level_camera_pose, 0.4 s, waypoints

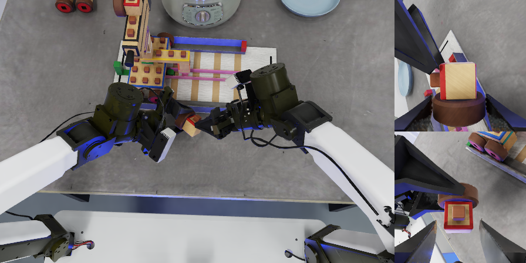R 11 626 257, -80 58 12, 55 64 53, 42. L -35 646 273, 72 60 34, -40 77 -50, 51. Camera 795, -1 94 35, 100 1 0
R503657314420558512555564553042 L491661318572560534460577450051

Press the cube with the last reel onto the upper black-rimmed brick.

R506655313420559511555565553043 L477631334562535571482594470010
